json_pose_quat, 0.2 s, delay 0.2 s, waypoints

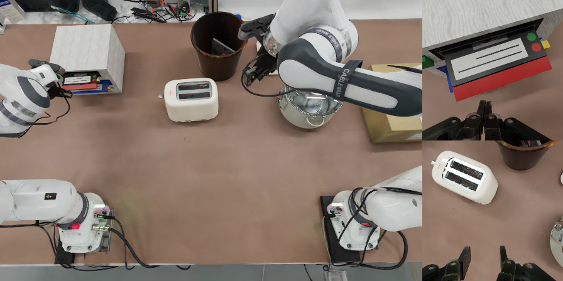R 363 -120 381, 6 20 -98, 52 -85 -14, 41. L 449 603 164, 39 -8 -92, -23 -97 -2, 1. Camera -94 17 1061, 35 0 -94, -1 -100 -1
{"right": {"position": [0.363, -0.120, 0.381], "rotation": [0.086, -0.959, -0.264, -0.057], "gripper": 0.041}, "left": {"position": [0.449, 0.603, 0.164], "rotation": [0.016, 0.972, -0.116, 0.204], "gripper": 0.001}}

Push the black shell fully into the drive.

{"right": {"position": [0.362, -0.121, 0.382], "rotation": [0.085, -0.959, -0.266, -0.056], "gripper": 0.040}, "left": {"position": [0.447, 0.600, 0.164], "rotation": [0.021, 0.972, -0.107, 0.207], "gripper": 0.000}}
